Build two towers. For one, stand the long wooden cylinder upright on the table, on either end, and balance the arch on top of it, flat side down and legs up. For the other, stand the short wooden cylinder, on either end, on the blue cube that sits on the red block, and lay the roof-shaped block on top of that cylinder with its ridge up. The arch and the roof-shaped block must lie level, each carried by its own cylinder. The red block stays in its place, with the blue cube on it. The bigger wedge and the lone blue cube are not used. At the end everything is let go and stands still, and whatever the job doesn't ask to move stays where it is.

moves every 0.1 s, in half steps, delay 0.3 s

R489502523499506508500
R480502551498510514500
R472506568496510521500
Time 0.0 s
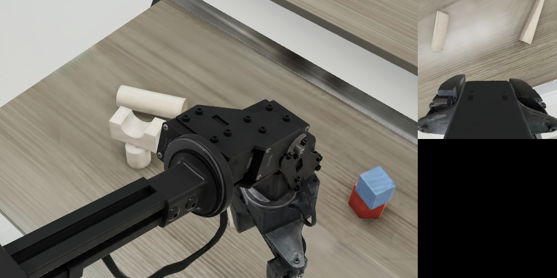C550 R510618317504600505458497591052

R468508574495508523500
R471508564496506521500
R471508564496506519500
R470506570494510521500
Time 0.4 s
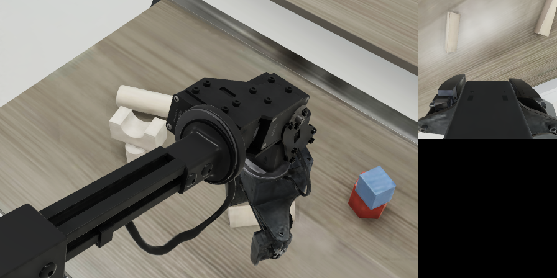C550 R507618325494600505469494595052

R471508564494508519500
R471510562494506519500
R468508568496510521500
R471510562496508519500
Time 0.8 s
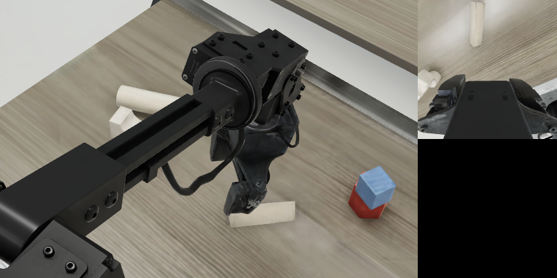C550 R502619338480598504479491597052

R469512562496508519500
R468510570496510521500
R471512562496508519500
R471514560494508519500
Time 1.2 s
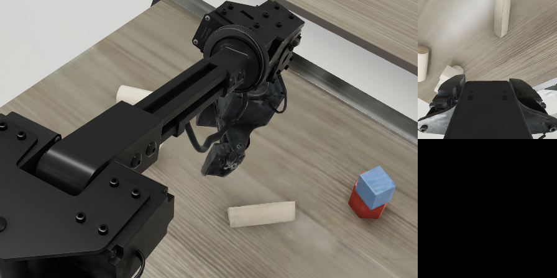C550 R497620350468594506490490599052

R465516566494510521500
R469516560496508517500
R468520558496508519500
R465522564496510521500
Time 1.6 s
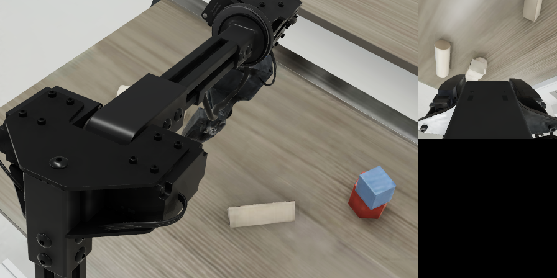C550 R493621362455589509502491600052

R468524558494508519500
R468530554496508517500
R474534553498510516500
R475534547500508514500
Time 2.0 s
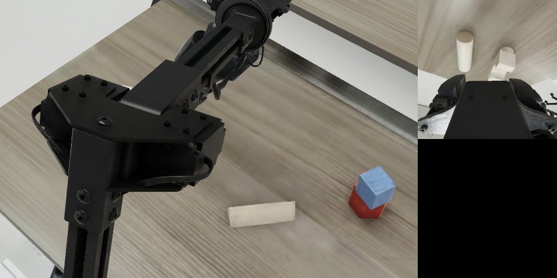C550 R488623375445582513513493599052

R480530537497506510500
R487530526499506506500
R492530515501504506500
R493528509499504506500
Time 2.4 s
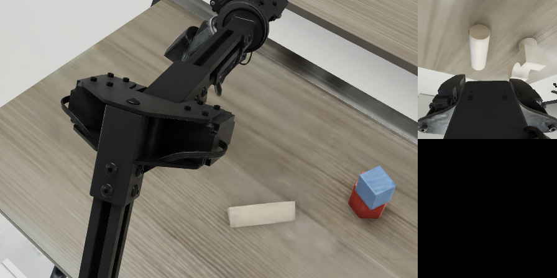C550 R484628383436575515521498598052

R497526506
R497524506500502502500
R497522506500504504500
R496522504
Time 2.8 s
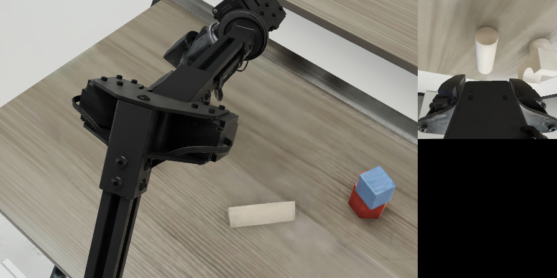C550 R483631386433572517525500597052

R498524504500502502500
R498518504
R498514502
R500510502
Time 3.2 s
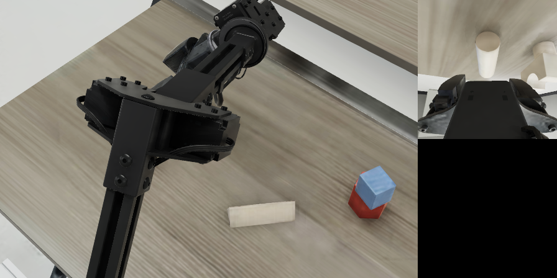C550 R483634387432571519527500596052

R500510502
R500510502
R498508502
R498506502
R500504502
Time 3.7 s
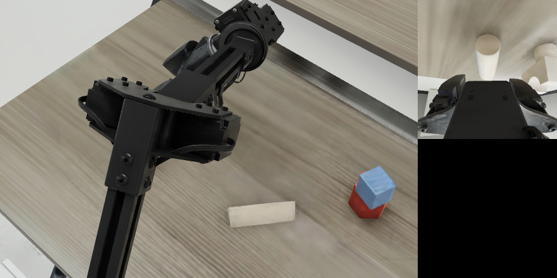C550 R483635387432570519527501596052

hold
hold
hold
hold
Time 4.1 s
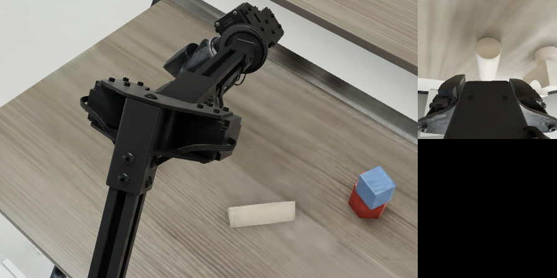C550 R483636387432570519527501596052

R490510501500498500500
R482520500500496502500
R484516500
R488520497
R490520499
R490520499
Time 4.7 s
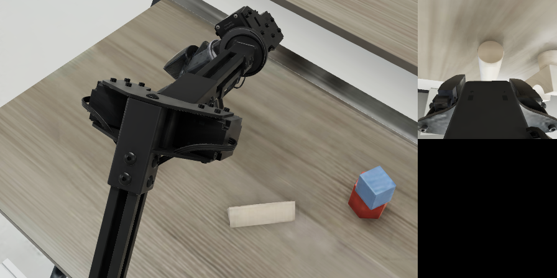C550 R483638387431570520527500596052

R490514497
R492512499498498500494
R492514499498498500494
R492516499498498500492
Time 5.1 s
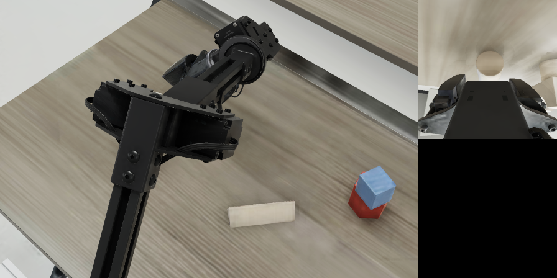C550 R482641387431570520527500596052

R492516499500498500495
R492510499
R492504497498498500488
R492500499498498500494
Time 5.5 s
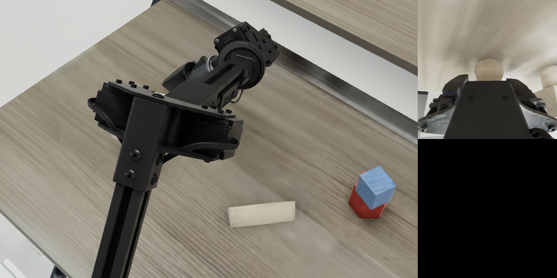C550 R482644387431570519527500596044

R492500501500498500488
R494500499500498500488
R492502497498498500488
R494500499498498500488
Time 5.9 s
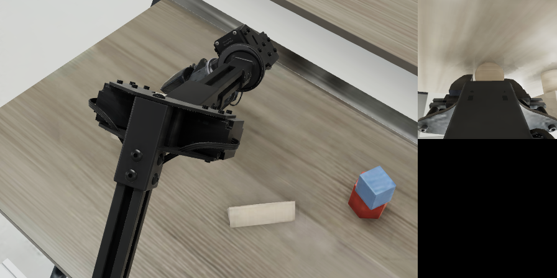C550 R482645387431570519527500596033

R494500501500498500494
R494500501500498500494
R496500498500500500494
R500500498500500500504
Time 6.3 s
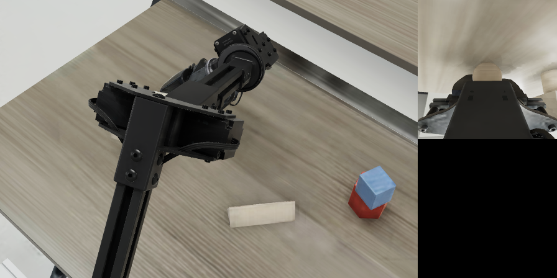C550 R482645387431570519527500596029

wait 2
R504470502497500488500
R506438501495498476500
R504422500496496466500
R500412496498498464500
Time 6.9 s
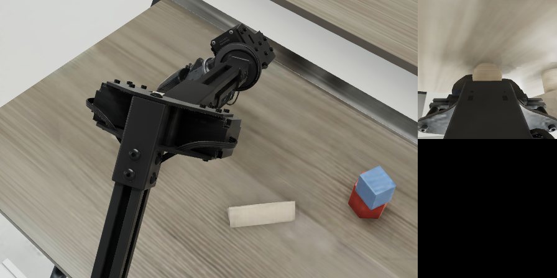C550 R481645387432571519527501596029

R494416485496498464500
R489424475492498465500
R488430467492498463500
R488432463494498462500
